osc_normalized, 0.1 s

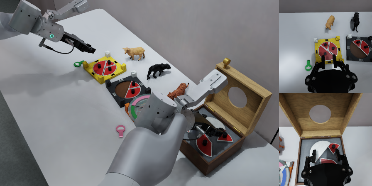R 649 -231 103, 77 -2 -64, 1 -100 4, 55. L 533 252 122, 71 1 -70, 4 -100 2, 22. Camera 203 -529 717, 41 58 -70, 82 -57 0

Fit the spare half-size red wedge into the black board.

[0.018, 0.011, 0.004, -0.006, -0.013, -0.106, -0.59, 0.000, 0.000, 0.000, 0.000, 0.000, 0.000, 0.36]
